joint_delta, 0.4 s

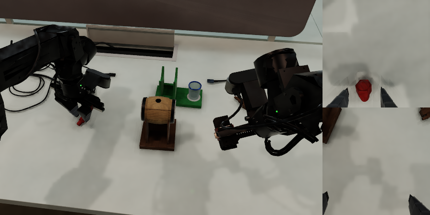R joints 20 83 70 -46 -1 -2, 342 -185 151, 44 17 -88, 36 -93 1, 88. L joints -11 138 123 -76 -1 14, 456 221 24, -3 1 -100, -41 -91 0, 34. Camera -37 -53 611, 68 7 -73, 11 -99 0

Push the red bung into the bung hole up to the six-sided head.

R500500500500500500501 L502496475530503508499
